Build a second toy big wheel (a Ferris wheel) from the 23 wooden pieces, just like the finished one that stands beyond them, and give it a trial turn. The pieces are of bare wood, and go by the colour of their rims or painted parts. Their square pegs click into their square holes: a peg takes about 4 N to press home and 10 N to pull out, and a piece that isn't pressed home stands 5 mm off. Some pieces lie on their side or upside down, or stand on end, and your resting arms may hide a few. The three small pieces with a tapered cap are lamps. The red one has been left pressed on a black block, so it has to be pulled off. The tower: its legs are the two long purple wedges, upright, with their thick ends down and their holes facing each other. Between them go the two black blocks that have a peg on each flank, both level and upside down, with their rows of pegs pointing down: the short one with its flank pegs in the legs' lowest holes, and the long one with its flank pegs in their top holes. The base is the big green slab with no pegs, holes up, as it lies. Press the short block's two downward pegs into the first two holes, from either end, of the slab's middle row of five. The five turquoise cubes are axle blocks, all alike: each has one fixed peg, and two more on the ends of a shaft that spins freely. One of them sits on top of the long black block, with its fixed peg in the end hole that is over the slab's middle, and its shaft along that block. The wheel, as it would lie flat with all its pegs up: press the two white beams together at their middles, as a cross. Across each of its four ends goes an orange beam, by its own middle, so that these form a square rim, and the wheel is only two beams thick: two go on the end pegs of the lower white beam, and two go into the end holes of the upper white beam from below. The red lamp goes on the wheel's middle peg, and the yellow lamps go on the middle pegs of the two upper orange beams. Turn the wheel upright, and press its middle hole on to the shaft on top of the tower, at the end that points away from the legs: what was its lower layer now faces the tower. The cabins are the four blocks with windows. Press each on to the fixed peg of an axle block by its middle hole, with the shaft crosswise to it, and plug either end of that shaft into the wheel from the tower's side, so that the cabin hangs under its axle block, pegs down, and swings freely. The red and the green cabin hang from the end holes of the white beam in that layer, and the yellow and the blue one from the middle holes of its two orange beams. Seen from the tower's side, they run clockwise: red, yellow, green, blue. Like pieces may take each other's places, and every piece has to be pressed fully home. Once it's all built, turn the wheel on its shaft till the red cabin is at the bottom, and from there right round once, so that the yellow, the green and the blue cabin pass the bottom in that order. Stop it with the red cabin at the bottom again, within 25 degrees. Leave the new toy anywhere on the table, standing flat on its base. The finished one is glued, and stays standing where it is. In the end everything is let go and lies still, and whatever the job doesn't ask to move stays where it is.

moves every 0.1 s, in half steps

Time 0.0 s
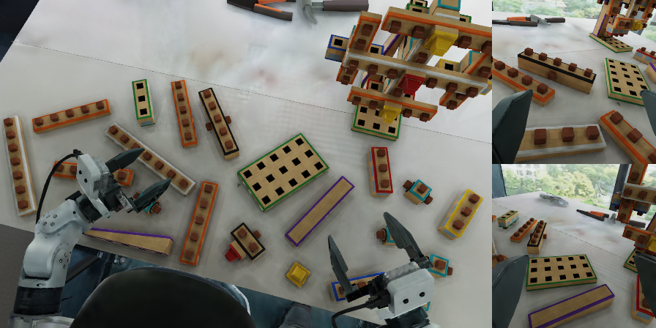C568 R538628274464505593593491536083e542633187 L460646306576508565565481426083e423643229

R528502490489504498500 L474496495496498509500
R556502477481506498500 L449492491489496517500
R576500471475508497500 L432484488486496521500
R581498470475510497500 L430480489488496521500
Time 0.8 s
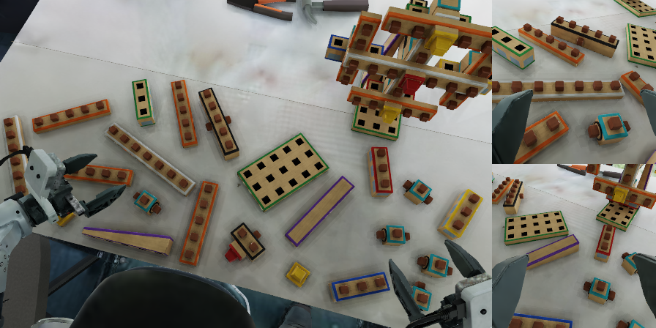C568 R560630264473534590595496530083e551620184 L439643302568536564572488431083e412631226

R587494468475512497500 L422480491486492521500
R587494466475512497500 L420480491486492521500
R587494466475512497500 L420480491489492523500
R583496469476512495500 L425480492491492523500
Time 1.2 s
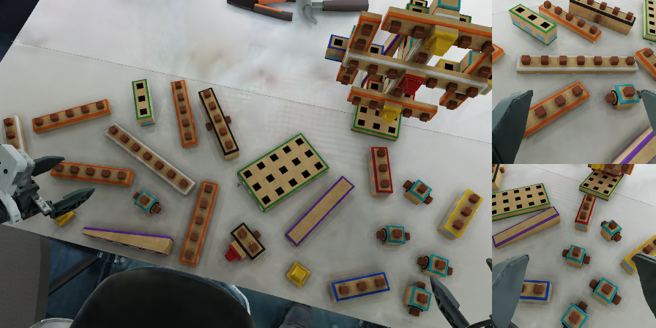C568 R572630259477547585597500526083e555612185 L429641300562548562574490434083e408624226

R561494478487510495500 L444484496493494516500
R551492482489508496500 L452486498495494513500
R546492484489506496500 L454486498494494511500
R546492486489506494500 L456488497495494513500
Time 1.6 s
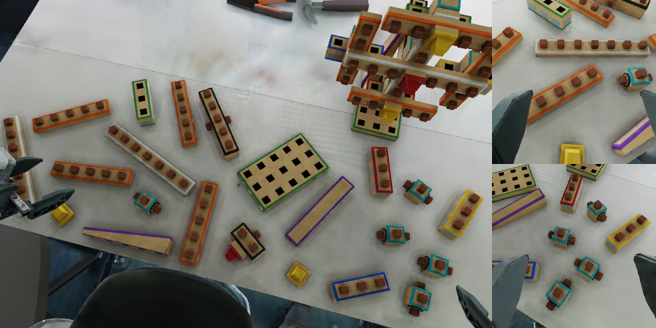C568 R582631255481557580597501522083e558607188 L420640298555557561577494436083e406619226

R540492487493506495500 L461488498496496511500
R533490491495504495500 L467488499498496509500
R527490492495504497500 L471488500500496508500
R523492495495504497500 L475488499500496508500
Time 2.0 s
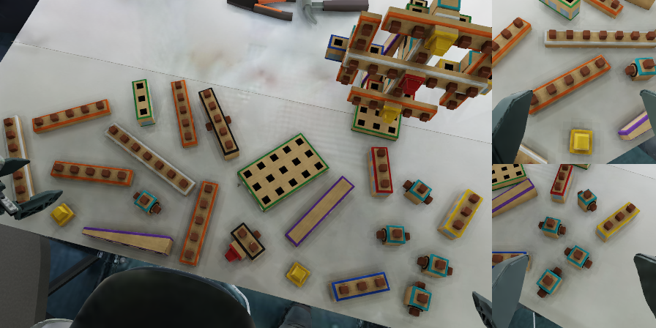C568 R586631253483561578598501521083e560605189 L416639298552561560578495437083e406616226

R521492495 L478488501500498508500
R521492495497502497500 L476488501499498506500
R521492495497502497500 L476490501499498506500
R516490498 L482490502501496506500
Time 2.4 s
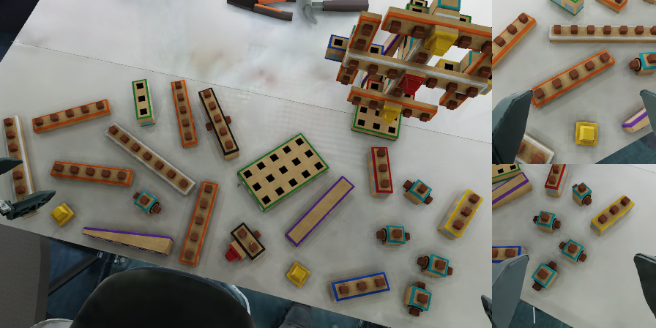C568 R589631252484564576598502519083e560604190 L414639297550563559578497437083e405615227

R510490500 L488490503
R507490503 L490490502
R505490503 L490492502
R505490503 L490494502
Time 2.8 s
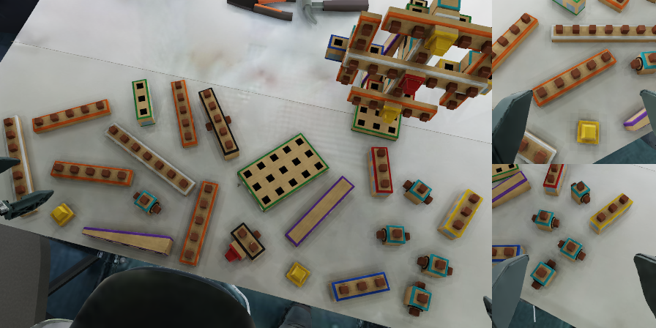C568 R589631252484564575598502519083e561604191 L413638297549563560578498438083e405615227

R505490503 L492496502
R505490503 L496496501
R504494501
R502496502
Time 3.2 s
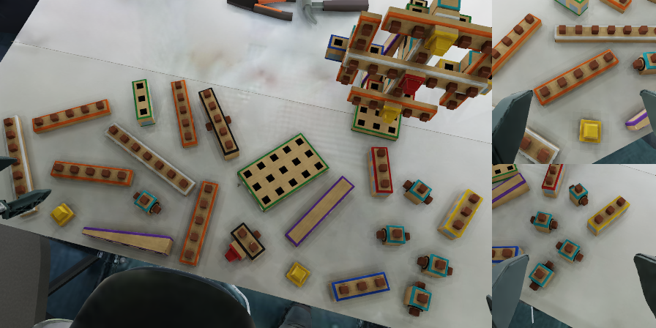C568 R590630252485563576598501519083e561604191 L413637297549563560579499438083e405615227

hold
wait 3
R476512511498490502500 L525498519507498494500
R452526523499478504500 L547496539516494488500
R439534528499472504500 L565498545521494483500
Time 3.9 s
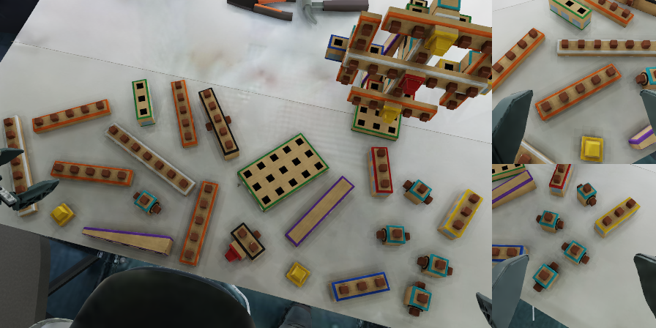C568 R586632254480564574597501525083e561604192 L417636302549557566580501440083e406617228

R433536531499470506500 L567504545518494482500
R433538529498470509500 L572504546518494482500
R433536529498470509500 L569504544518494482500
R433534531499470506500 L571504544518494482500
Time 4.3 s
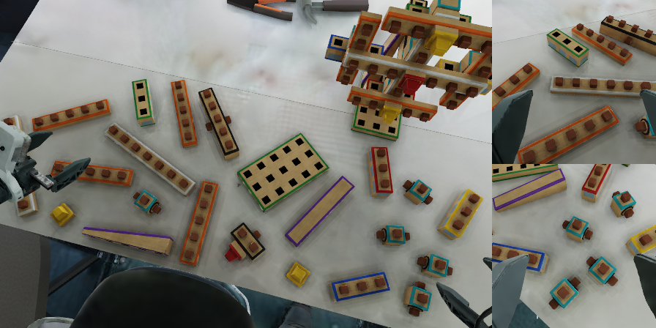C568 R575638260465564569591505542083e562606194 L427636311550543576584500445083e409625232

R431536532499470506500 L574502545519494484500
R433536529498470509500 L573502543519496484500
R428538528498468509500 L551504526512500489500
R426540529498468509500 L526504508505502495500
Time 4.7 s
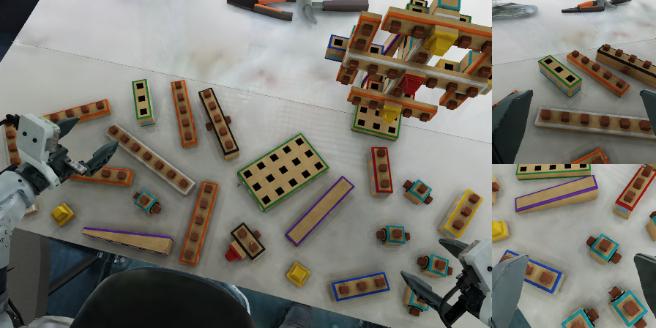C568 R564643266450562561581507558083e564609199 L436636317550531581585498448083e412632236

R432538525497470507500 L513502501
R433540523495470505500 L510500500
R431542523495468505500 L510500500
R437538520495470505500 L510498500
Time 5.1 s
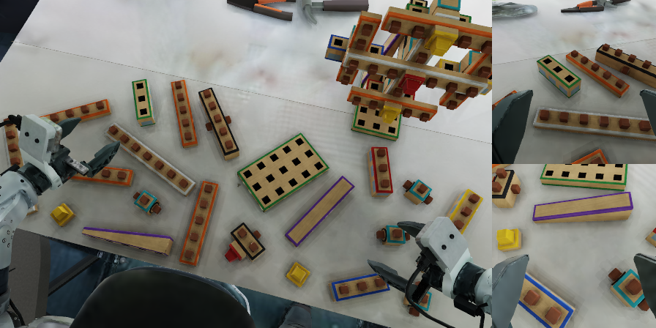C568 R553649272438560551568509572083e566612206 L437636317550531581585498448083e412632236

R436540516495468503500 L508498500
R432540517494464499500 L506498501
R447530512496472499500
R448530505497470495500
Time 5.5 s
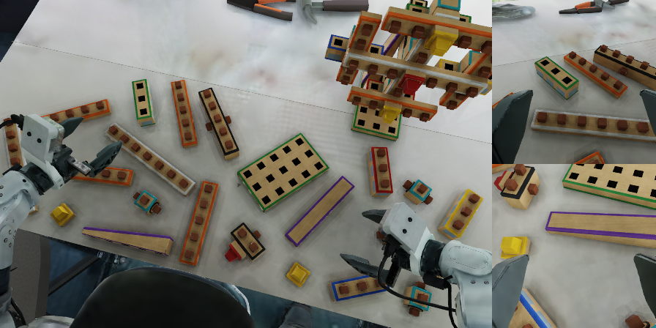C568 R543654275430561537554511584083e566617214 L438636317551531580585498447083e413632236

R444526506498464492500
R437518510502456489500
R443518502501456485500
R448514497502458483500
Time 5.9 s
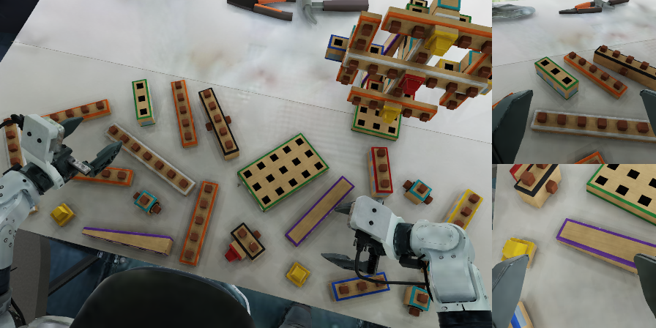C568 R534657277427565521533507594083e565620222 L438636317551531580585498447083e413632236

R450510495504458481500
R450504495506458480500
R450504495506458480500
R450504495506458480500
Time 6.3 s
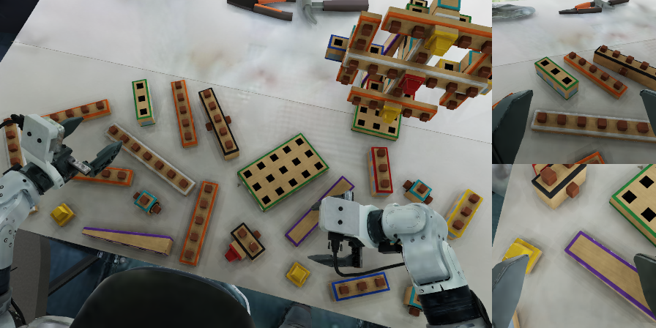C568 R527657277432573507510500599083e564620229 L438636317551530580585498447083e413633236

R450504495506456480500e492486547
R452504494505456478500e490482549
R453506492503456479500
R451508492504458481500
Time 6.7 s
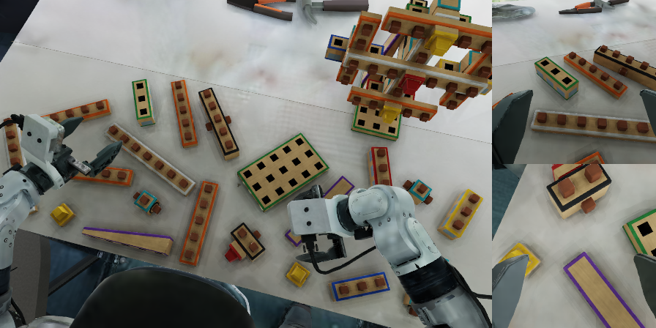C568 R519658277442581493485497599083e562618237 L438636317551530580585498447083e413633236

R454506494506458480500
R456504495506458480500
R456504495507458478500e475476555
R458504497506462480500e475470553
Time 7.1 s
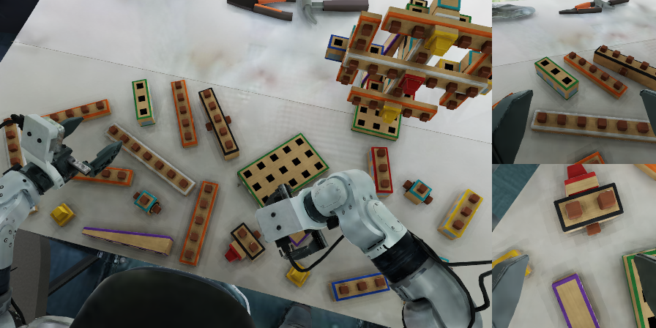C568 R512658277455588484461496592083e558617246 L438636317551530580585498447083e413633236

R464504496504466483500
R465506491501472487500
R481502498502482491500
R486500501502486491500e487476523
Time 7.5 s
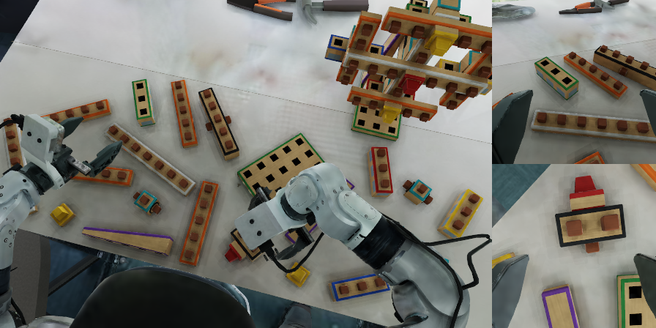C568 R508659277464591479448499586083e554614251 L438636317551530580585498447083e413633236

R484496502505484493500e485470526
R477496497503480493500
R476500495501482494500
R475498499503482493500
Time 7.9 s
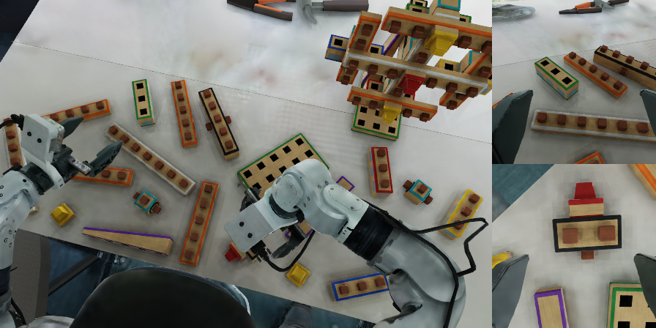C568 R505659276469592477441500581083e552611255 L438636317551530580585498447083e413633236

R484498503505486493500
R493496504503492495500e491476514
R497496503503496497500e496478509
R494496499
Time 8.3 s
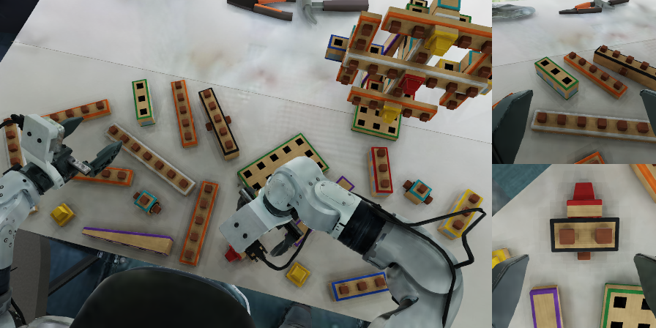C568 R504659277473594477438501579083e550609257 L438636317551530580585498447083e413633236

R493498497
R494494499
R494494501
R496496501
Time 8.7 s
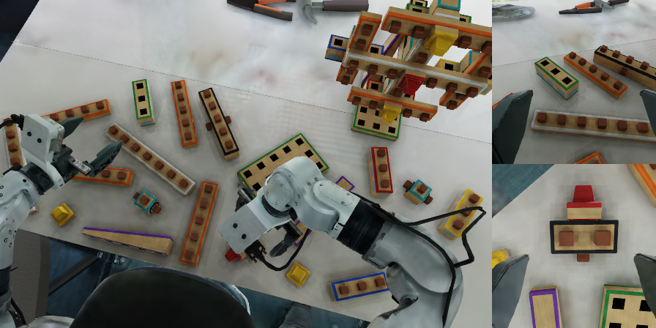C568 R504659277473594477437501578083e550609257 L438636317551530580585498447083e413633236

hold
hold
hold
hold
R495520497
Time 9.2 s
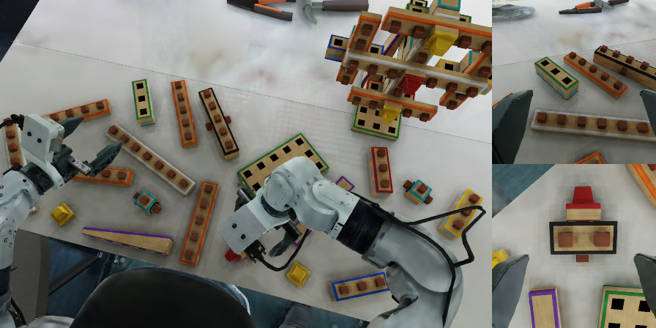C568 R503659277473594477437500578083e550609257 L438636317551530580585498447083e413633236

R493536495
R495544495
R500538498
R500530498
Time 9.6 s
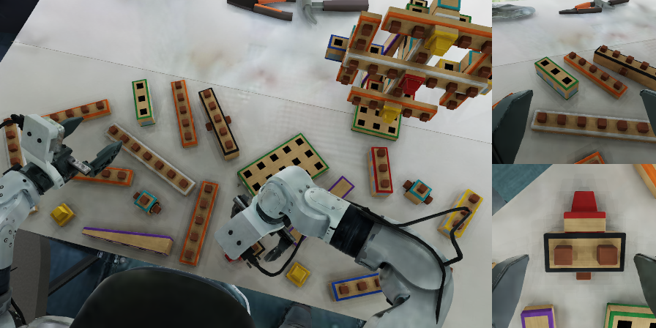C568 R502665275472593477437500578083e549612257 L438636317551530580585498447083e413633236

R498526498
R498522498
R500520498
R500520498
